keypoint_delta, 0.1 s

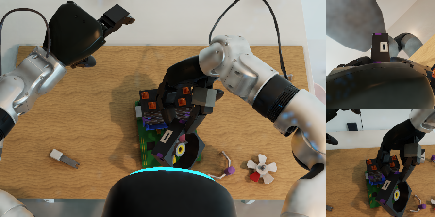R 25 668 246, -24 42 -87, -71 54 45, 30, tips -31 65 135, -30 102 127, -56 40 57. L -94 633 390, 43 82 38, 65 -57 50, 88, tips 13 32 132, 10 136 135, 43 42 57. Camera 859, -1 92 38, 100 1 0

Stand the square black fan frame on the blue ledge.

R503499503477516514521484487i500500500m500500500 L500500500503497502497503498t500501500i500499500
